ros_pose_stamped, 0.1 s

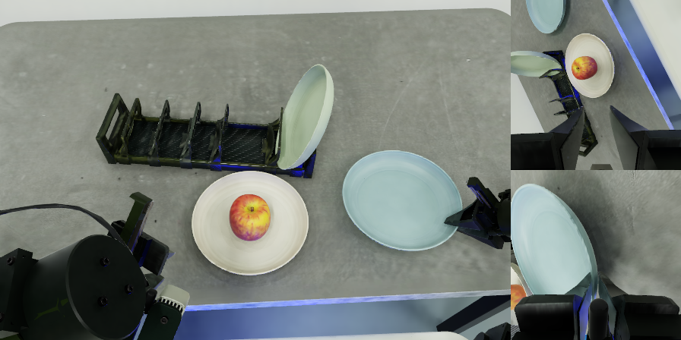R 240 -345 39, 35 49 -80, -43 -67 -60, 6. L 116 90 212, 52 -35 -78, -66 42 -62, 28. Camera -44 -7 610, 58 -2 -82, -4 -100 0
right_pose: {position: {x: 0.2400, y: -0.3454, z: 0.0388}, orientation: {x: -0.909, y: 0.271, z: -0.103, w: 0.301}}
right_gripper: {position: 0.0062}
left_pose: {position: {x: 0.1157, y: 0.0903, z: 0.2117}, orientation: {x: -0.453, y: 0.828, z: -0.294, w: 0.152}}
left_gripper: {position: 0.0285}

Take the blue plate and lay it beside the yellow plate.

right_pose: {position: {x: 0.2402, y: -0.3434, z: 0.0329}, orientation: {x: -0.906, y: 0.273, z: -0.101, w: 0.308}}
right_gripper: {position: 0.0000}
left_pose: {position: {x: 0.1158, y: 0.0901, z: 0.2118}, orientation: {x: -0.453, y: 0.828, z: -0.294, w: 0.152}}
left_gripper: {position: 0.0297}
